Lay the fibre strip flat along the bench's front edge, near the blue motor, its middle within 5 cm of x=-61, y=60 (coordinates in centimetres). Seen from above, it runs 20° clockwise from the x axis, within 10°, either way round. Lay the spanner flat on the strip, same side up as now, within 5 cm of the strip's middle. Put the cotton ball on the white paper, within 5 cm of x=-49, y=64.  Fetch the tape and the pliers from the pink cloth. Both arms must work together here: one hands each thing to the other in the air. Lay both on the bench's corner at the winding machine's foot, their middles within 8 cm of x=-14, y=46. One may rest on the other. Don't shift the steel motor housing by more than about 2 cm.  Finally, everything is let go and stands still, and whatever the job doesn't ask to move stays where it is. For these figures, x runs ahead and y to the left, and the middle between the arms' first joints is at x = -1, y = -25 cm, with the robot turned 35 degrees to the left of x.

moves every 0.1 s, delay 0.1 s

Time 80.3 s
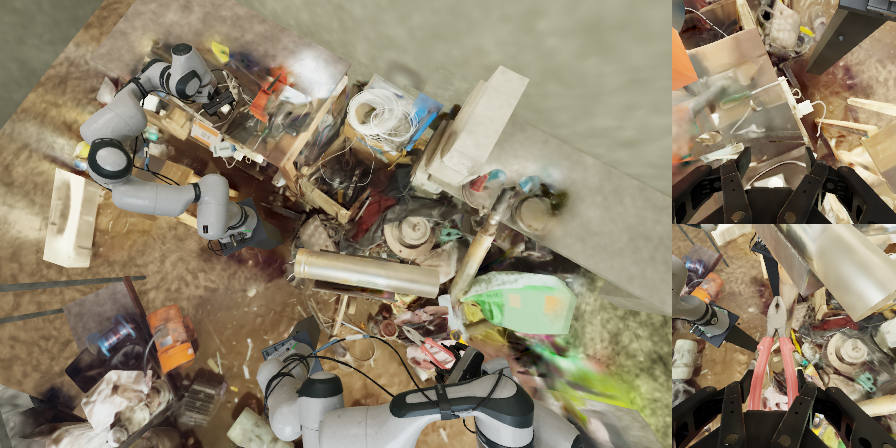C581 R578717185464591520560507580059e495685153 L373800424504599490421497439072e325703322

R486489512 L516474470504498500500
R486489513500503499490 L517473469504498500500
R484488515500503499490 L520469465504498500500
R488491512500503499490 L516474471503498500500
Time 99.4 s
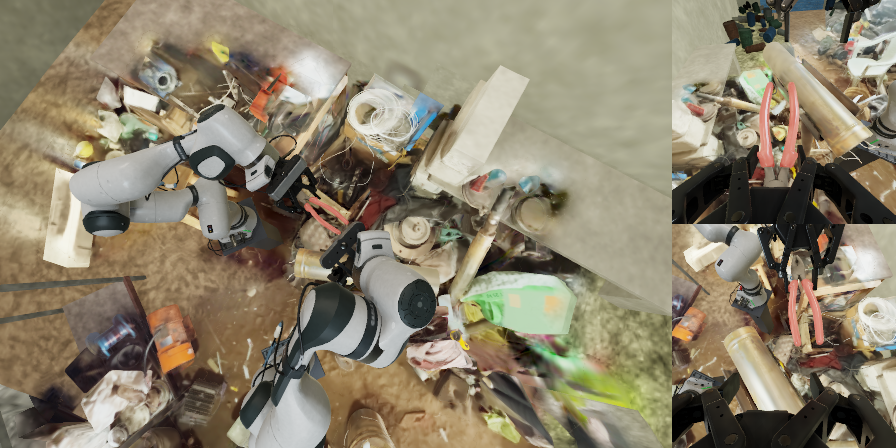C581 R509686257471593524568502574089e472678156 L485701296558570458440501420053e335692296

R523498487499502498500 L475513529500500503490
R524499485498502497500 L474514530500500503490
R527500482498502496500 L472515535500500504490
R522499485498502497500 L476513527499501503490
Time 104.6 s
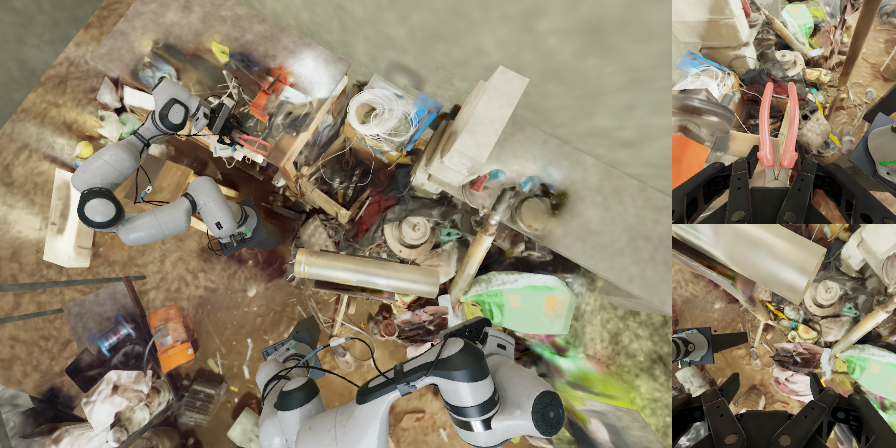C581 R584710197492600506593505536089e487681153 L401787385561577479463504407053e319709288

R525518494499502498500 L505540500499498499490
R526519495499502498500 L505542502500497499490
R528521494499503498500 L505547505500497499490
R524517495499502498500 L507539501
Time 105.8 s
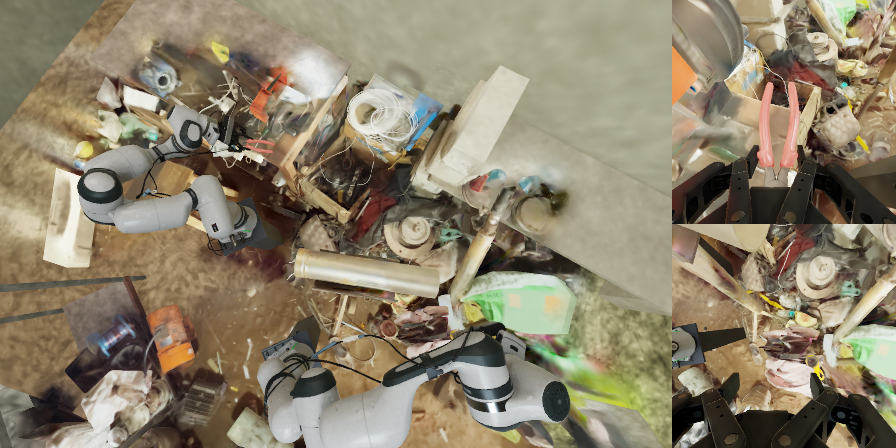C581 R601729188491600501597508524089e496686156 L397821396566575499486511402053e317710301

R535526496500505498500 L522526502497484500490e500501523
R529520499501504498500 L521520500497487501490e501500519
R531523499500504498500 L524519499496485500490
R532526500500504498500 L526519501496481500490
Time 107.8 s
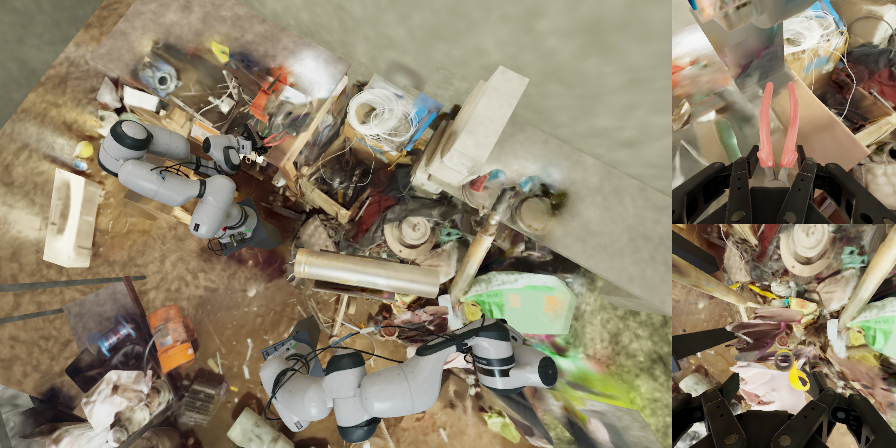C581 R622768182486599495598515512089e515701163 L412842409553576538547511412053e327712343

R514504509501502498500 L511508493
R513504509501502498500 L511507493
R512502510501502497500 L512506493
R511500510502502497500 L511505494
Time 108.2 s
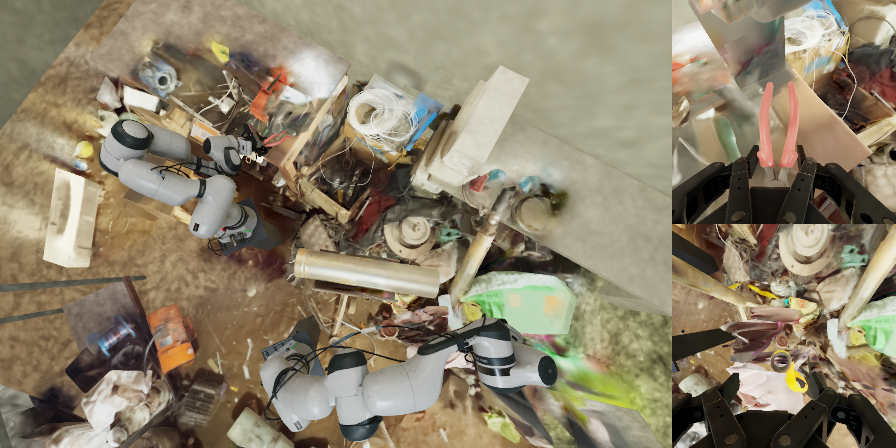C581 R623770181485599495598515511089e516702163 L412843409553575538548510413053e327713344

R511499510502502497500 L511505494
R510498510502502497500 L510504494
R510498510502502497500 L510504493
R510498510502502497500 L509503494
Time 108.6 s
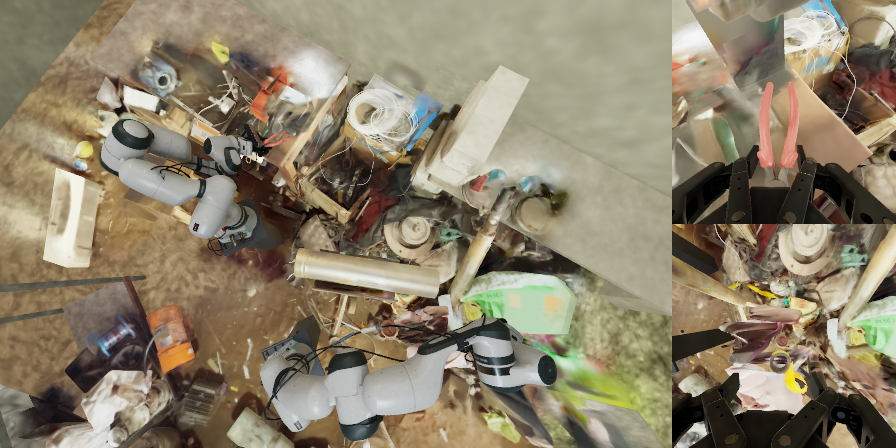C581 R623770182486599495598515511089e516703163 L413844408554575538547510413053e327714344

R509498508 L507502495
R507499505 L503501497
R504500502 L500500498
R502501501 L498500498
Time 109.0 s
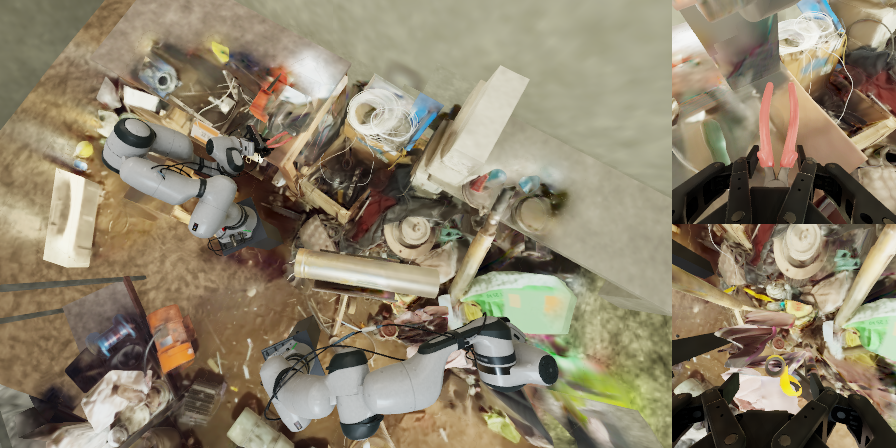C581 R625770184488599497599512510089e516703163 L415844407555575537547509412053e327715346

L498499499
L499499499
hold
hold
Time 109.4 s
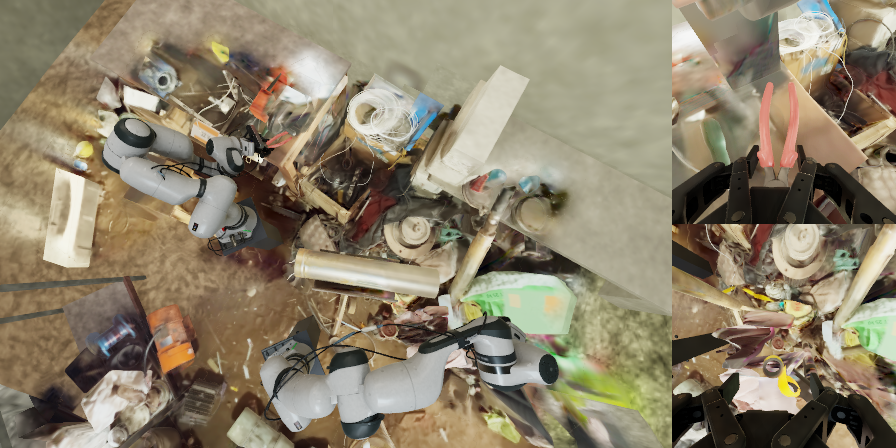C581 R626770184488599497599512510089e517704163 L415844407555575537548508412053e327715346

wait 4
R498502499499500502466 L499499500500500500519
R498505499499500503466 L499499500500500500519
R496513498498500505468 L499499500500500500519
R494520497496500508479 L499500499499500500512
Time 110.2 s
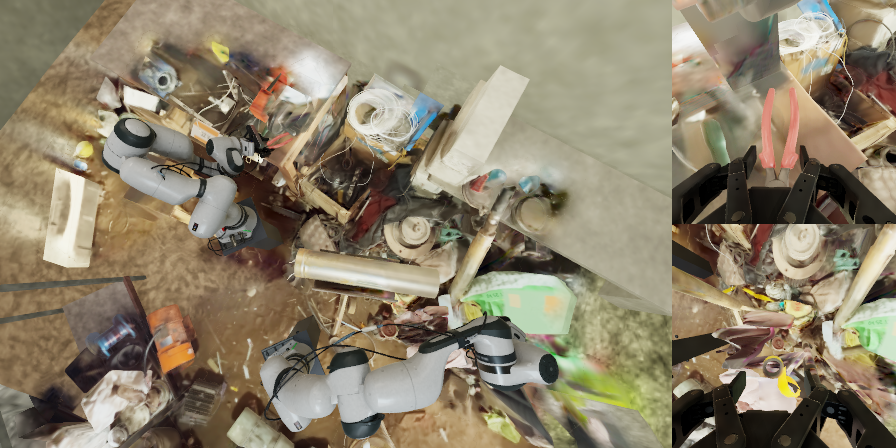C581 R626771184487599497599513510071e518705163 L415844407555575537548509413064e327715346

R493525497496500509489 L498501498
R494525497496500508500 L498501498
R495522497497500506500 L499502498
R495517498497500504500 L500502498
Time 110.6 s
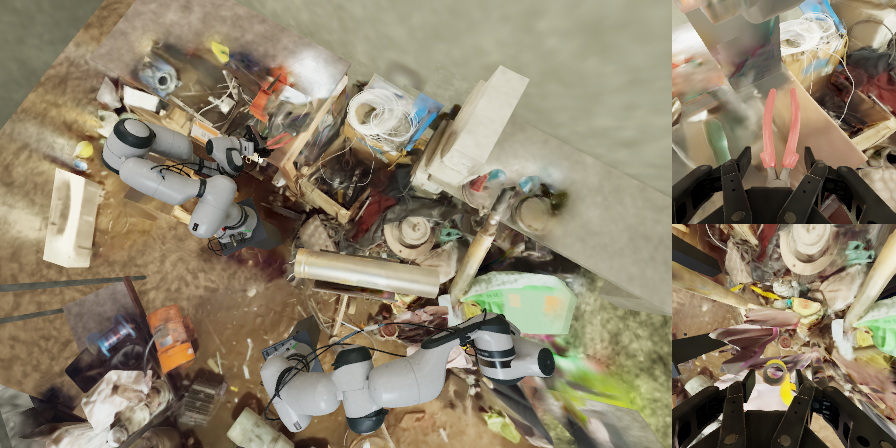C581 R624779184480598494598520509055e521709164 L415844407555575538548509413071e327715346

R494511498498500503500 L500502498
R494508498 L500502498
R495506498 L500501499
R494508497
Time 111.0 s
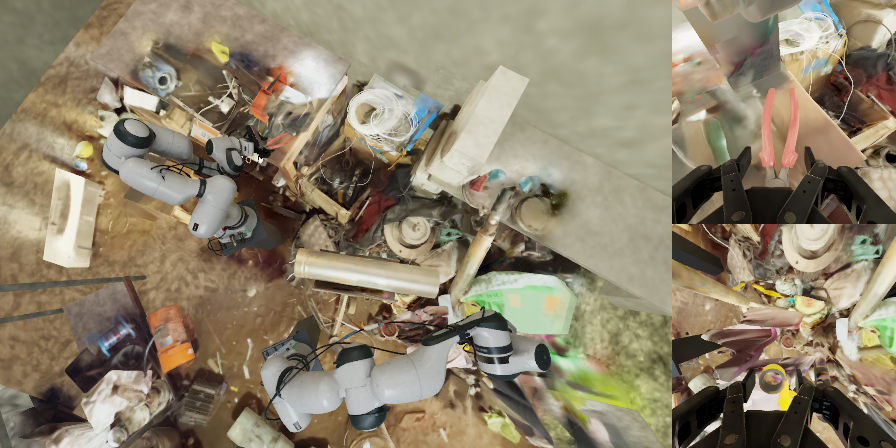C581 R624782184479597493597522509055e522710165 L415844407555575537548508413071e327715345

R494510497
R494509497
R495508497
R495507498
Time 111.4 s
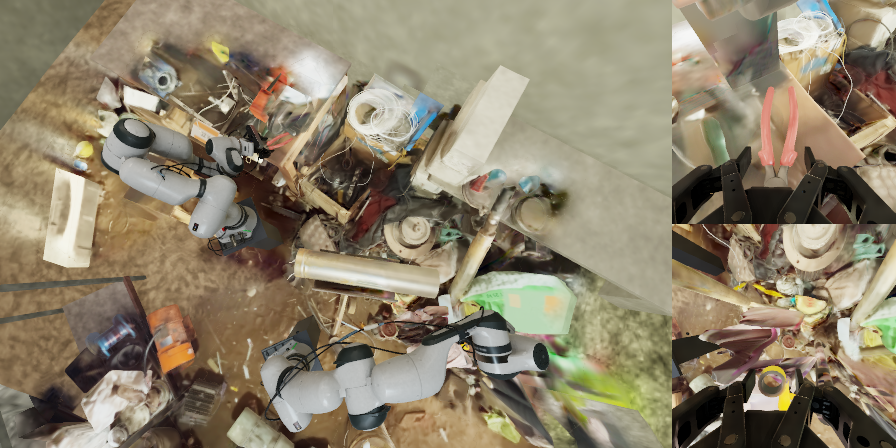C581 R623784183478597493597523509055e522710165 L414844407554576536547508412071e327715345

R495505498
R495504498
R495503498
R495502498
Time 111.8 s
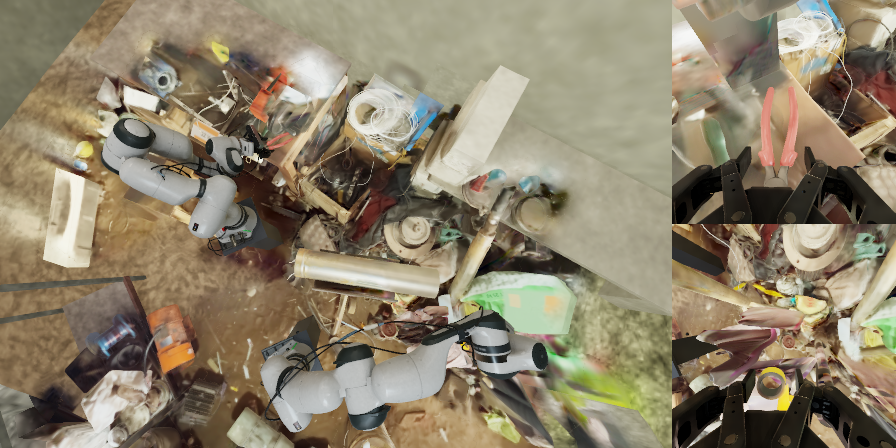C581 R623785183478597493597523509055e522710165 L415844407555576536547508412071e327715345

R495502498
R495501498
R495499498
R496497498
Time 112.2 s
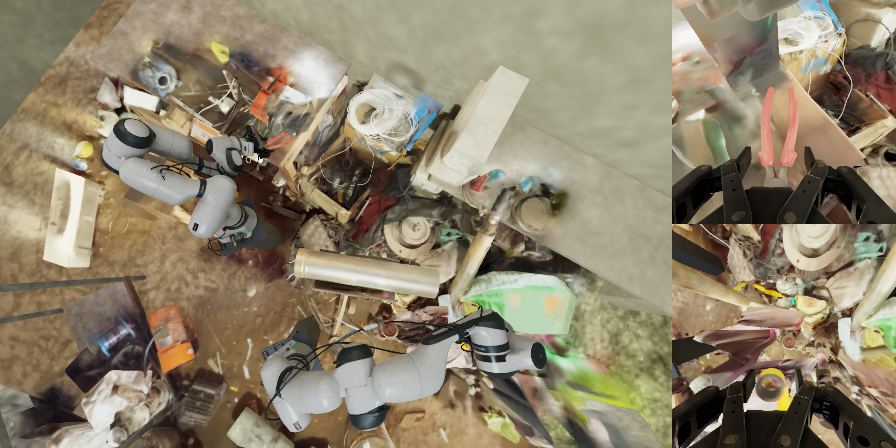C581 R623786183478597493597523509055e522710165 L415844407555576536548508412071e327715345

R497497498
R498497498
R499499498
hold
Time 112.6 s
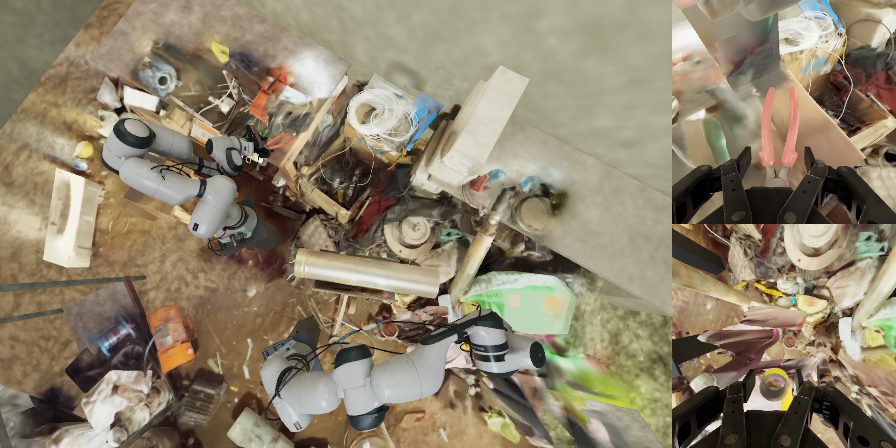C581 R622785183478597493597523509055e521709165 L414844407554575537548508412071e327715345

hold
hold
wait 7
R501501499500500500460
R501501499500500500460
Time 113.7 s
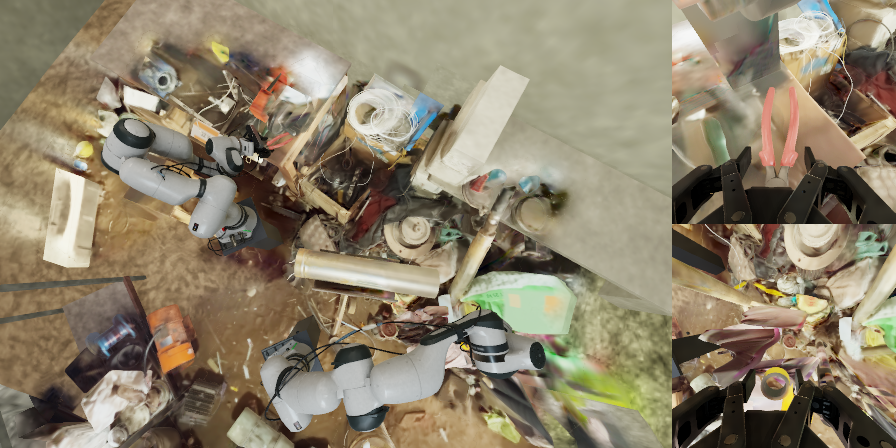C581 R622785183478597493597523509053e520709165 L414844407554576536548508412071e327715345

R501501499500500500460
R500501499500500501460
R500501499500500501460
R500501499500500501460
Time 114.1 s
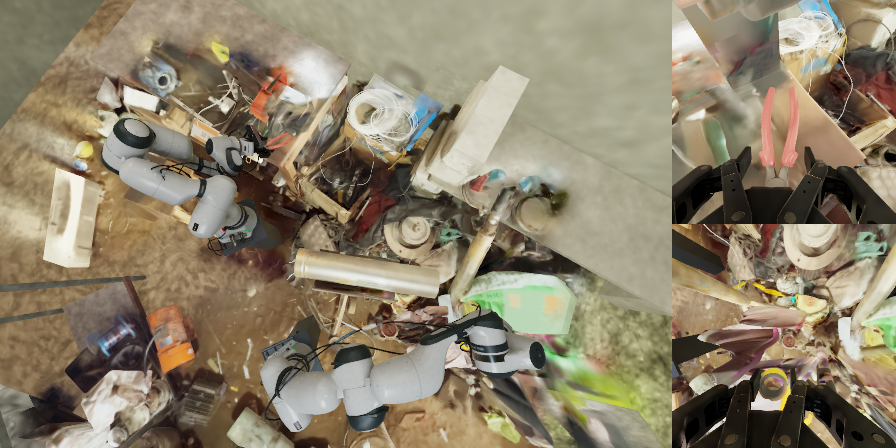C581 R622785183478597493597522509041e521709165 L414844407554576536548508412071e327715345

R500501499500500501460
hold
hold
hold
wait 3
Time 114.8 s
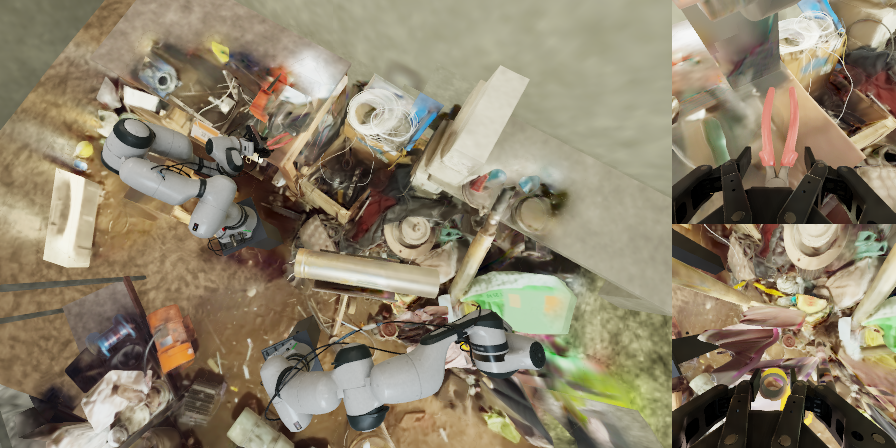C581 R622785183478597492597523509041e521709165 L414844407554576536548508412071e327715345

hold
hold
hold
hold
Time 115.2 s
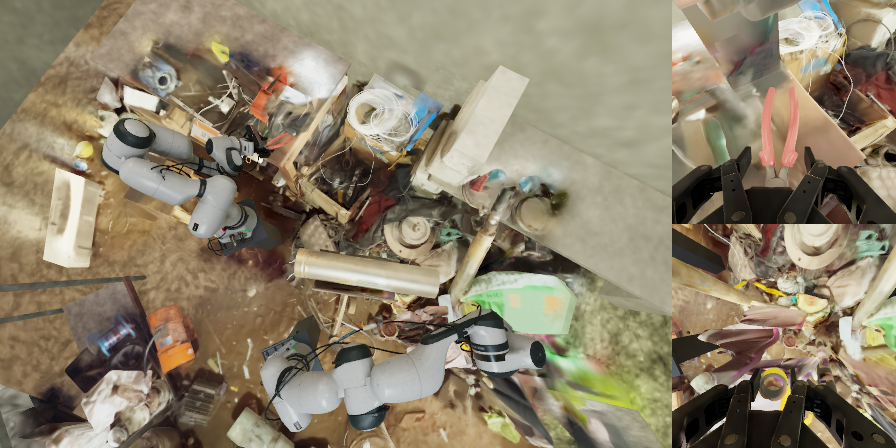C581 R622785183477597492597523509041e521710165 L414844407554576536548508412071e327715345

hold
R500500499 L499499499
R500499500 L498497499
R500497501 L493490495
R500494503 L487482491500501500500
R500489505 L480471485500503501500
R500484507 L475463478499505503500
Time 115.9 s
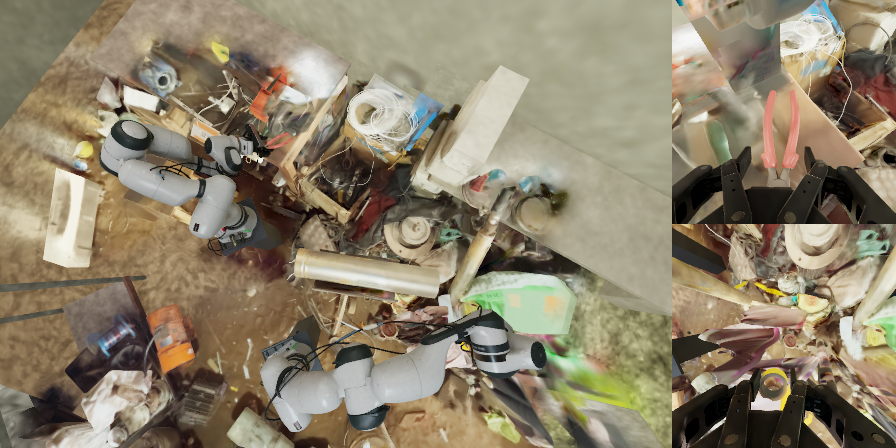C581 R622785183477597492597524509041e521710165 L414840407556574536547507412071e326712339

R501481509 L473463475498506504500
R501475512 L473463471497508505500
R502470515 L476463469496510506500
R503466517 L478462469496512506500
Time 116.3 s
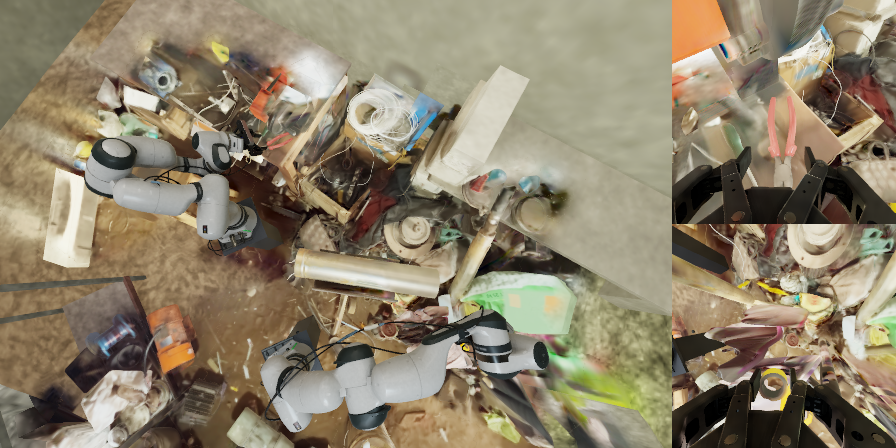C581 R621783183475597492596525509041e522711165 L409829404558575532541507409071e324705321

R503470516501500497490 L483472475497509505500
R502464518502500496490 L482463474496512505500
R501457519503501496490 L484451471495516504500
R496445520505501494490 L486436470495519503500e493530411
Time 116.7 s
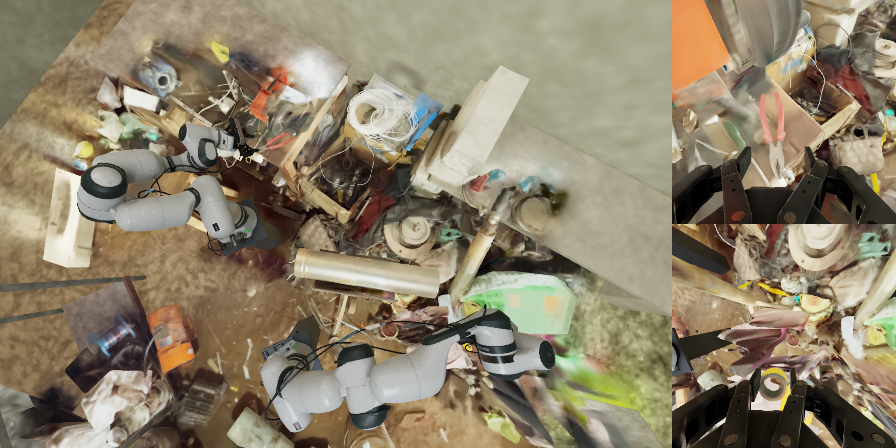C581 R621776185476597491596525509041e522711165 L403819396557580520529504404071e325700298

R492437521508501493490 L484426472496520502500e489541419
R485430521511501491490 L493421473497519499500
R478424521514501490490 L503420473497518496500
R471422521515501489490 L516420471496517494500
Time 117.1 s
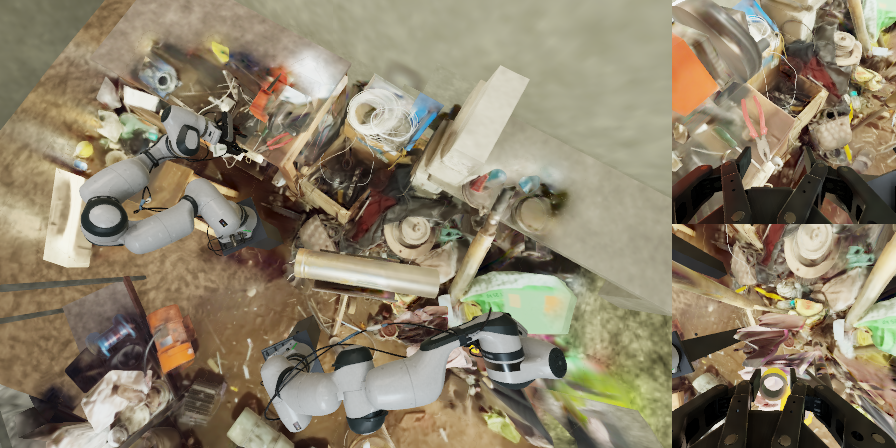C581 R621759187482598496598518509041e518705163 L397797386555583502507497400071e325707277

R467423522516501488490 L525421470495517492500
R463428525517501489490 L528423469494517492500
R460433527518500490490 L530424470493517492500
R455439531520500493490 L531425470493517493500
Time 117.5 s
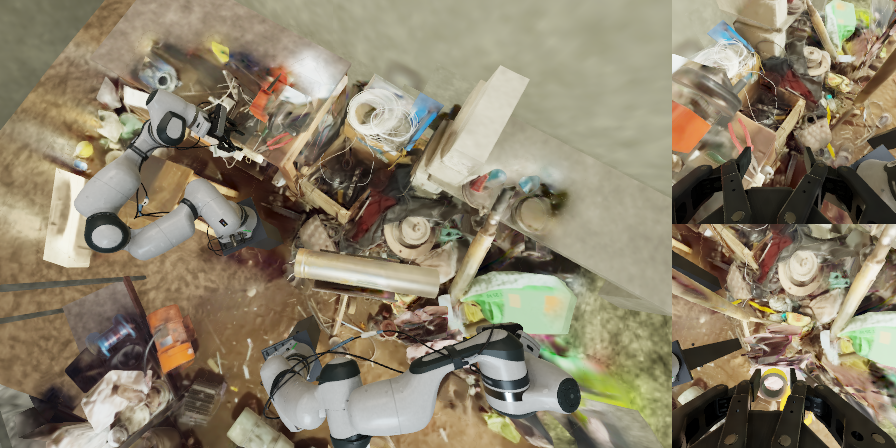C581 R615740189491599507599508510041e509694158 L402778379559580490492493401071e322714272

R452443533521500494490 L531426471492516494500
R448447536522499497490 L533432467489513495500
R444450538523499498490 L534438464486510497500
R447455536522499499490 L534451464483506499500
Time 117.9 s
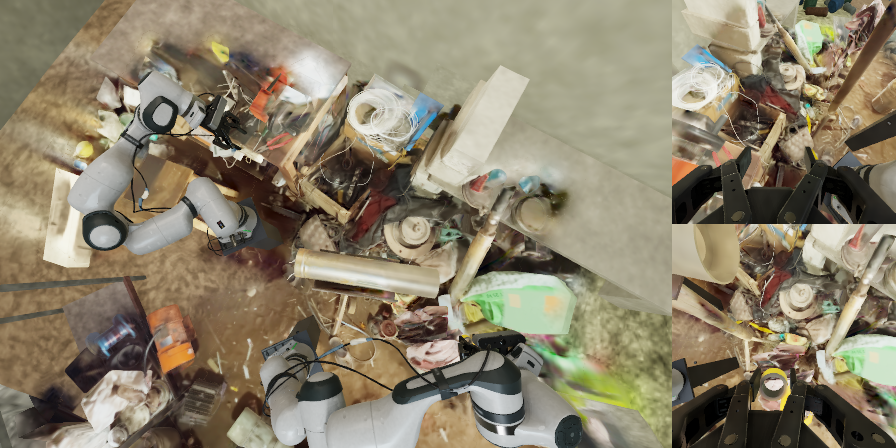C581 R603722196494596527599503511041e496685152 L412754368561575473477485404071e318715279

R450460534520499499490 L533462465482502501500
R455465531518499499490 L531471468481500503500
R457467530518500499490 L531475469481498504500
R458467530517500499490 L531477469481498505500
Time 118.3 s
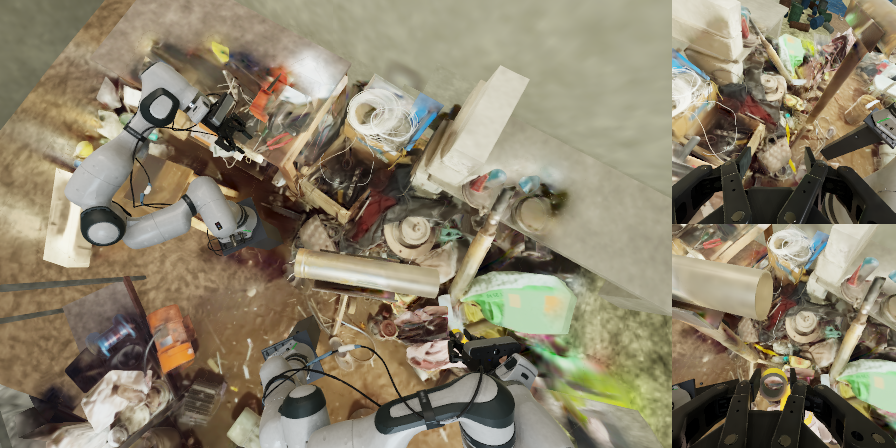C581 R593713201492591540599503513041e487680147 L420744359560570462476471408071e318713283

R458467529517500499490 L532477469481497505500
R457465529517500499490 L532477469480497506500
R457465529517500500490 L532477469480497506500
R457465528517500500490 L532477470480497506500
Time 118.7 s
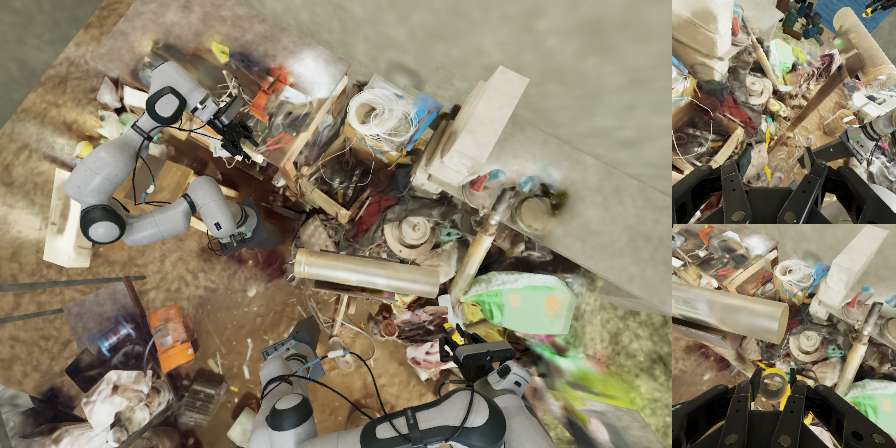C581 R584704207490585553599503514041e480678143 L429738349559565452480454414071e320709285

R457466528517500500490 L532477470480497505500
R457468529517500499490 L533476470480497505500
R457469528516501500490 L532477470481497505500
R455474530515501500490 L533477469481497505500
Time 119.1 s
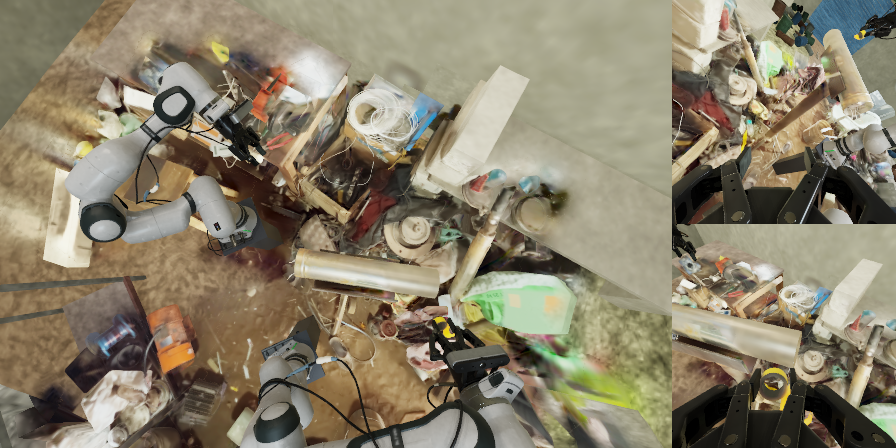C581 R573694214488575565599502516041e472676138 L439730338558556441486436425071e322705288

R454477531515501500490 L533478468480497506500
R454481532514500500490 L533479468480497505500
R453486533514500500490 L533480468480497505500
R453490534513501500490 L534480468480496505500
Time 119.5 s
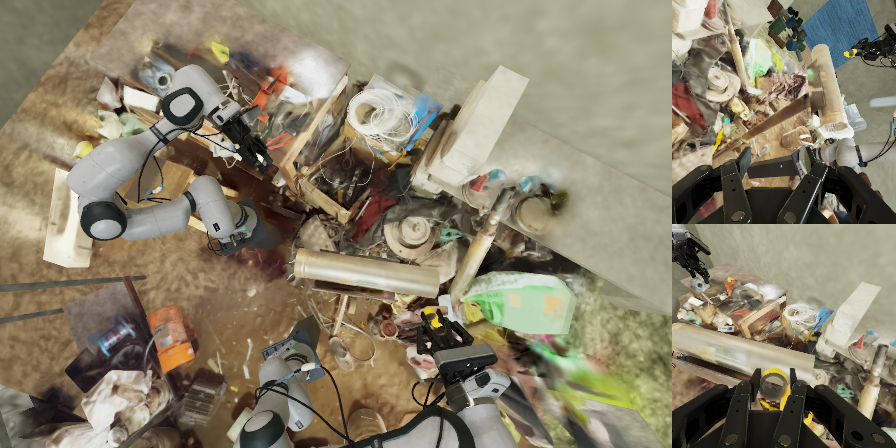C581 R564688221486567573598502517041e465675134 L447722328557547433491423437071e324702290

R452493535512501500490 L535480470481496505500
R451495535512501501490 L537480471481495505500
R450495535511501501490 L538480471481494505500
R452496533511501501490 L538481471481494505500
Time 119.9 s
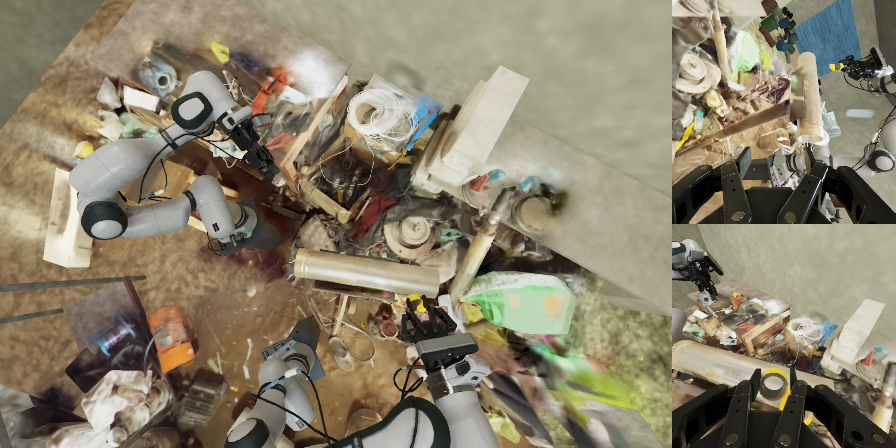C581 R553687231484559579598502518041e458676130 L456715318557537426496412453071e326700291

R452496532511501500490 L537481471481494505500
R452497532511501500490 L537481471481494505500
R452497531511501500490 L537481472481494505500
R452498530511501500490 L537482472480494505500
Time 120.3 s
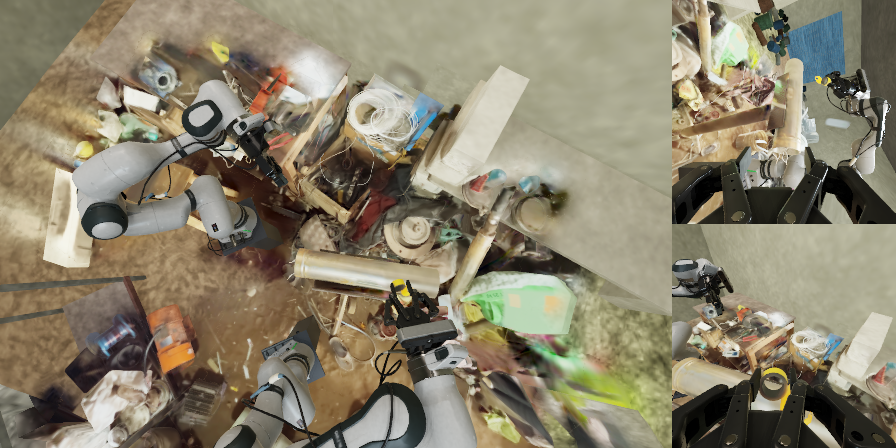C581 R544686240483553583598502519041e453676127 L463708309558528423501406467071e327699292

R452498530511501500490 L537482472480494505500
R453498529511501500490 L536483473481494505500
R452499529511501500490 L536483472481494505500
R452499529511501499490 L536483472480493506500
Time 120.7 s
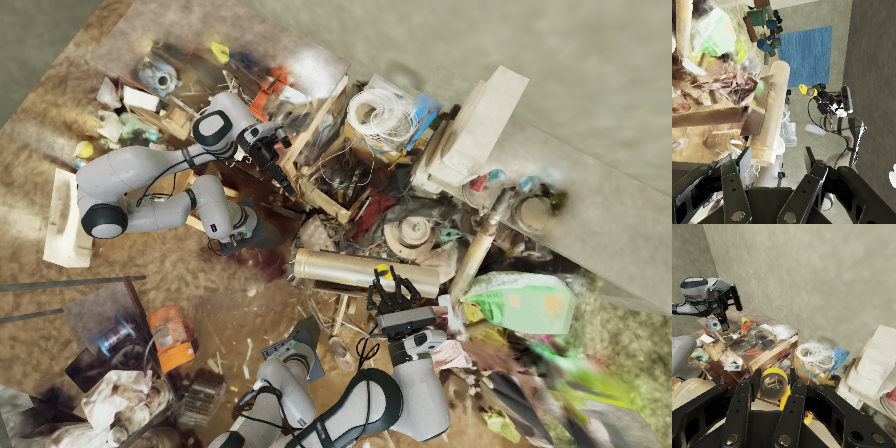C581 R533685249481544588598503520041e448677124 L472701299559515421505401485071e328698293

R454500527510501498490 L534485474481493506500
R454500526510500498490 L534486473481494506500
R456500525510500498490 L533488475481494506500
R459500522509501498490 L531490477482494506500
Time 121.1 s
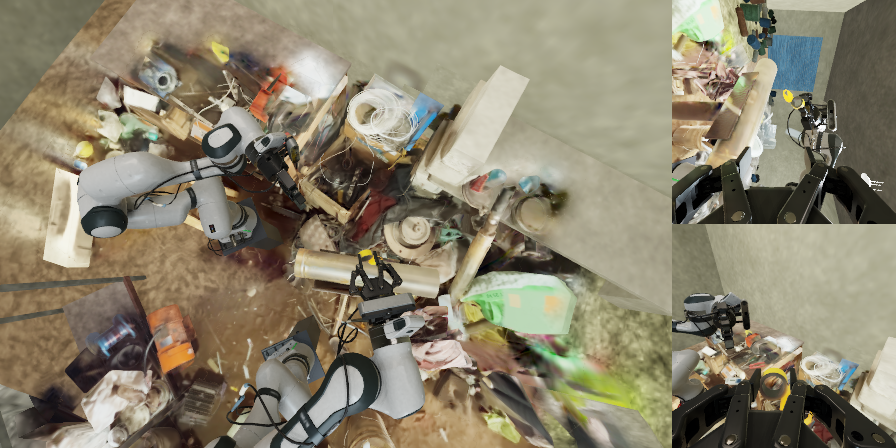C581 R521685260479535591598504521041e445678122 L482694288562502421510401506071e329697295

R468501515507501497490 L525496485486495505500
R473502511506501497490 L522498489489495505500
R476501507506501497490 L520499493490495505500
R478501506506501497490 L519499494491495504500
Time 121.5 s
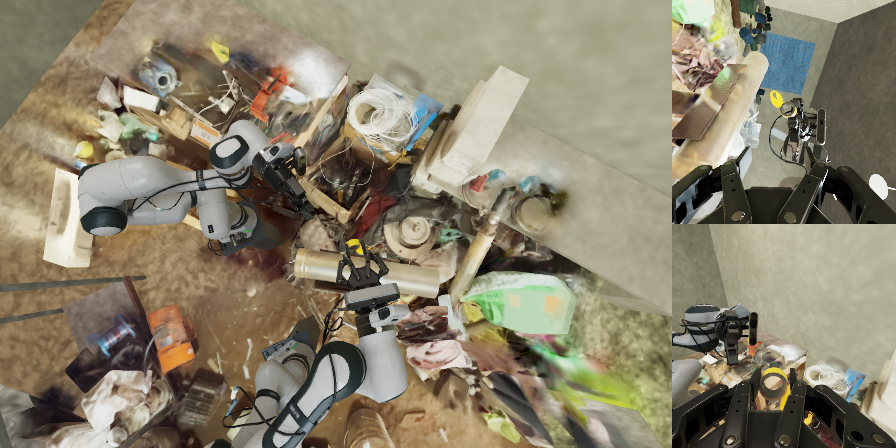C581 R514685265479530593598504521041e444679120 L487691282563495423513402517071e331695296

R479501505505501497490 L517500495492495504500
R481501504504501496490 L516501497493495504500
R482501503503501496490 L515502498494495503500
R485501501503501496490 L513503501495496503500
